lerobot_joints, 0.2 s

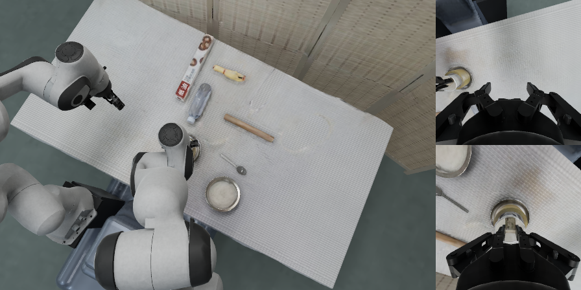R joints 14 3 16 -154 0 165 135, 383 -25 95, 11 8 -99, -50 87 1, 23. L joints -12 -19 13 -152 6 133 144, 400 257 212, 0 0 -100, 22 98 0, 85. Camera 199 -273 1271, 21 11 -97, 46 -89 0
{"right_j1.pos": 13.6, "right_j2.pos": 2.9, "right_j3.pos": 16.3, "right_j4.pos": -154.3, "right_j5.pos": -0.4, "right_j6.pos": 164.7, "right_j7.pos": 135.3, "right_grip.pos": 27, "left_j1.pos": -12.4, "left_j2.pos": -19.3, "left_j3.pos": 13.4, "left_j4.pos": -152.0, "left_j5.pos": 5.9, "left_j6.pos": 132.9, "left_j7.pos": 144.3, "left_grip.pos": 100}

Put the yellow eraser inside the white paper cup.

{"right_j1.pos": 13.4, "right_j2.pos": 2.8, "right_j3.pos": 16.0, "right_j4.pos": -154.8, "right_j5.pos": -2.6, "right_j6.pos": 165.4, "right_j7.pos": 136.6, "right_grip.pos": 0, "left_j1.pos": -12.4, "left_j2.pos": -19.3, "left_j3.pos": 13.4, "left_j4.pos": -152.0, "left_j5.pos": 5.9, "left_j6.pos": 132.9, "left_j7.pos": 144.3, "left_grip.pos": 100}
